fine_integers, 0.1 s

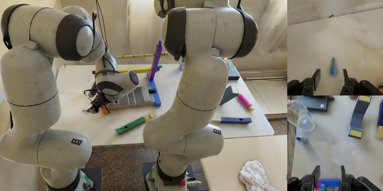R 562 -368 321, -2 -25 -97, -100 -6 3, 43. L 391 134 55, 21 61 -76, 95 -30 3, 48. Camera -317 -1 922, 66 -13 -74, -12 -99 7
56179,-36822,32050,21412,-20132,2366,4318,39128,13422,5480,-21145,-15660,-8018,4765

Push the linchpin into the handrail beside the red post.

56184,-36828,32055,21426,-20135,2354,4268,39630,14157,3000,-21101,-15717,-7835,4797
